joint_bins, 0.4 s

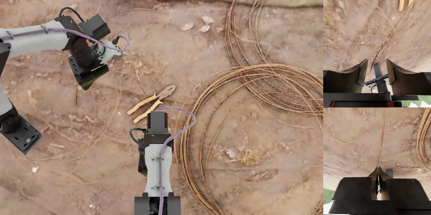R joints 41 99 57 -47 -10 7, 164 -118 343, -12 14 -98, 56 -81 -18, 1. L joints -12 100 61 -50 13 13, 255 226 354, -3 -22 -97, -41 -89 21, 54. Camera 68 -258 1570, 22 19 -96, 65 -76 0

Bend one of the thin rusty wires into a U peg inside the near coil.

128 128 128 128 128 128 0 128 128 128 127 128 128 161
